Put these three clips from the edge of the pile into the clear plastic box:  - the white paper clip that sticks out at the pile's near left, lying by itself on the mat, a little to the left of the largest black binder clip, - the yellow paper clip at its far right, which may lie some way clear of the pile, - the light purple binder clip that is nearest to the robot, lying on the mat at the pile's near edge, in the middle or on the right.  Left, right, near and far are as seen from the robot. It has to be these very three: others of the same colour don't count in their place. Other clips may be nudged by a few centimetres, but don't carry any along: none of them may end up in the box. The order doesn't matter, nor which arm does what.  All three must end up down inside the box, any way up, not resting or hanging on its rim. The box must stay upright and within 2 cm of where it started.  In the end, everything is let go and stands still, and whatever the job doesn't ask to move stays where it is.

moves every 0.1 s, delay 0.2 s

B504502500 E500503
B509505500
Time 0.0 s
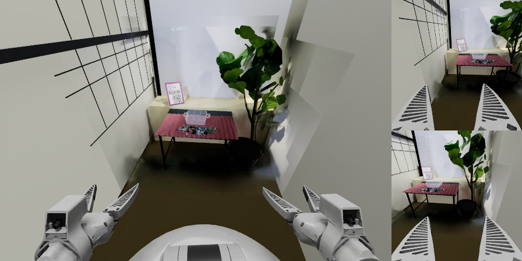C535 R571612326500540592600497501119e554559166 L438607327497530595600498503119e442557162 E500536

B513507500
B517509500
B519510500
B520510500
B520510500
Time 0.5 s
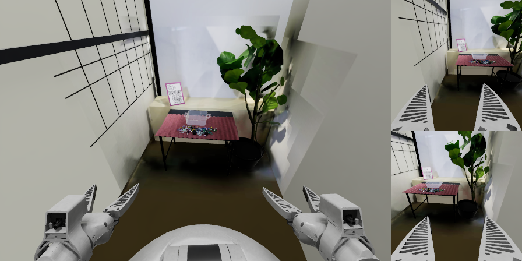C535 R571612327500540592600497501119e554559166 L438607328497530595600498503119e442557162 E500536

B520510500
B520510500
B520510500
B520510500
B520510500
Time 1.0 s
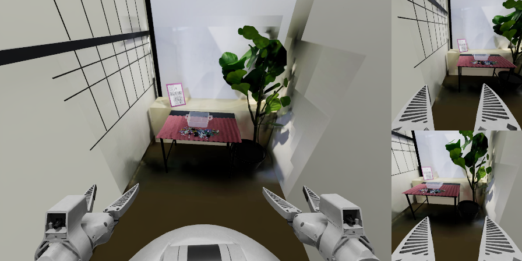C534 R566612327500540592600497501119e550558167 L433606328497530595600498503119e437556163 E500536

B520511500
B520511500
B520511500
B520510500
B520510500
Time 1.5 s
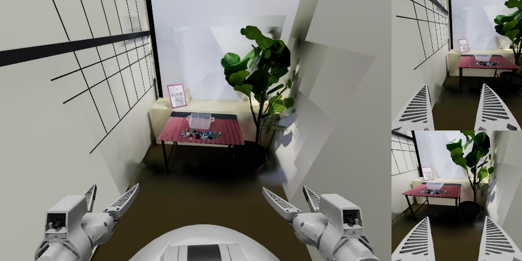C535 R566612327499540592600497502119e551559166 L433606326496530595600498504119e439557161 E500536

B520510500
B519510500
B519510500
B520510500
B520510500
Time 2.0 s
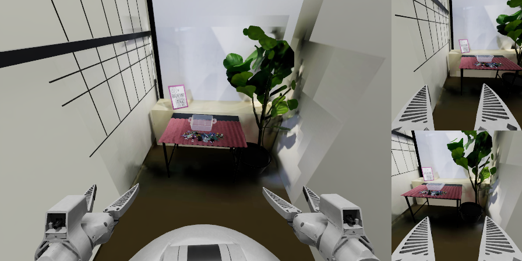C535 R570612329499540592600497502119e554559168 L437607329497530595600498504119e442557163 E500536

B520511500
B520511500
B520511500
B520510500
B520510500
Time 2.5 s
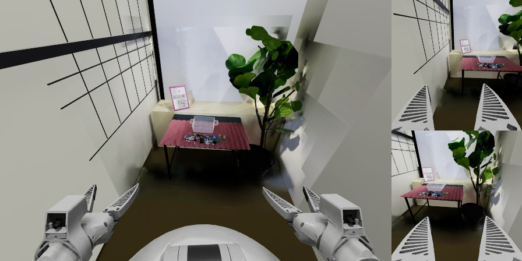C535 R569613327499540592600497503119e554560166 L436608327496530595600498505119e442558161 E500536

B520510500
B520510500
B520510500
B520510500
B520510500
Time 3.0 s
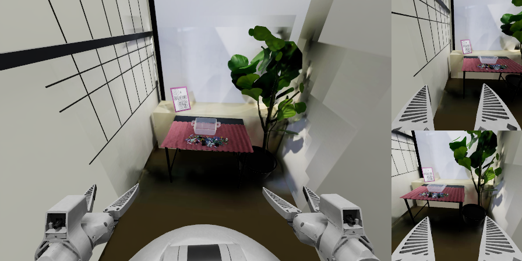C535 R567611329499540592600497502119e551558168 L434606329497530595600498504119e439556163 E500536

B520511500
B520511500
B520511500
B520511500
B520510500
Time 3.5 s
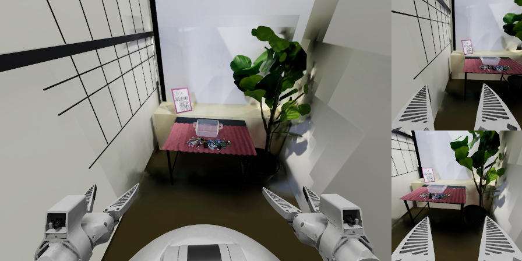C534 R568611329499540592600497502119e552558168 L435605330497530595600498504119e439556164 E500536

B520510500
B520510500
B519510500
B519510500
B519510500
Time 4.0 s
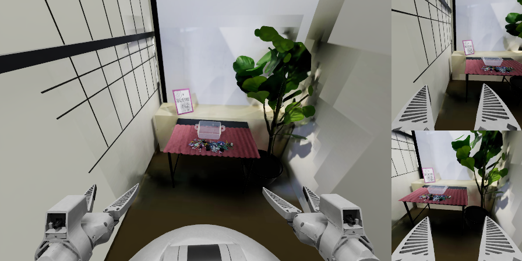C535 R571614324499540592600497502119e555561163 L438609324496530595600498504119e443559158 E500536

B520510500
B520510500
B520511500
B520511500
B520511500
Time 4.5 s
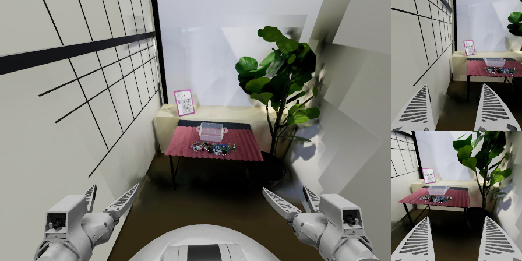C535 R569614328499540592600497502119e553561167 L435609328496530595600498504119e441559162 E500536

B520510500
B520510500
B520510500
B520510500
B520510500
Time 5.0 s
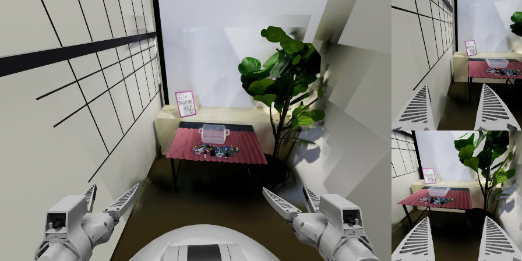C535 R569611328500540592600497501119e552558167 L436606329497530595600498503119e440556163 E500536

B520510500
B520510500
B520511500
B520511500
B520511500
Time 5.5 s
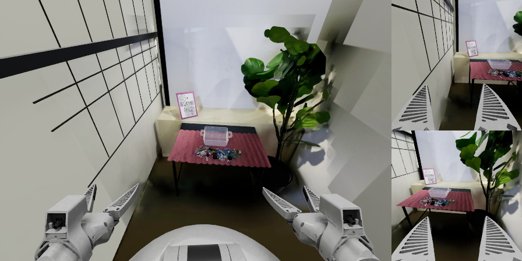C535 R567610327499540592600497502119e551557166 L434604327497530595600498504119e438555162 E500536

B520511500
B520510500
B520510500
B520510500
B520510500
